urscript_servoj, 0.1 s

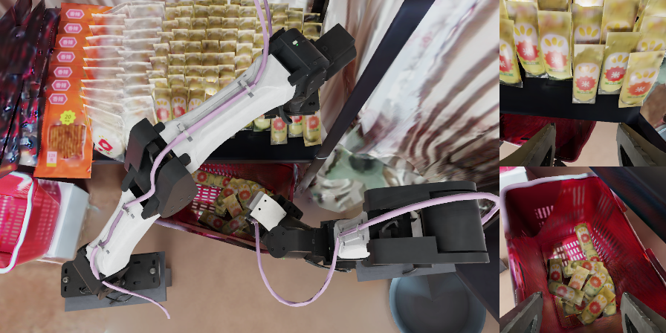R joints 85 106 17 42 30 21, 110 -6 -9, 55 56 -62, 76 -65 8, 54. L joints -57 136 135 -82 -11 -56, 294 -77 141, 22 0 -97, 0 -100 0, 42. Camera -25 25 840, 27 -3 -96, -10 -100 0
servoj([1.4803, 1.8466, 0.3052, 0.7402, 0.5207, 0.3679]) # right
rq_move(102) # right
servoj([-0.9882, 2.3675, 2.3504, -1.4288, -0.1870, -0.9737]) # left
rq_move(135) # left

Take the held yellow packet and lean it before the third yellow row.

rq_move(100) # right
servoj([-0.9898, 2.3749, 2.3358, -1.4159, -0.1847, -0.9716]) # left
rq_move(136) # left
